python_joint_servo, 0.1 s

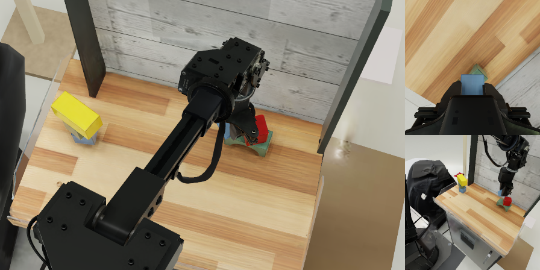R joints -14 16 6 1 67 -145, 342 -81 99, 2 0 -100, 77 64 1, 28. Camera 6 -120 846, 38 9 -92, 23 -97 0
arm.servo_j([-0.241, 0.284, 0.109, 0.026, 1.165, -2.523])
arm.gripper.move(0.028)

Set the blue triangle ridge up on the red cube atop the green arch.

arm.servo_j([-0.281, 0.316, 0.045, 0.028, 1.196, -2.597])
arm.gripper.move(0.000)
